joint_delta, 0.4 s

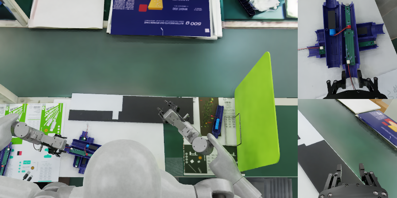R joints -20 46 -20 -121 9 12 6, 389 -111 136, 75 56 -36, 66 -66 36, 37. L joints 67 107 -15 -94 -24 -26 -42, 228 337 37, -14 -50 -85, -96 26 1, 24. Camera 24 -31 1277, 33 -1 -94, -1 -100 1

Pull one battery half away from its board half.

R501501497504495491502500 L458474510484506512468476
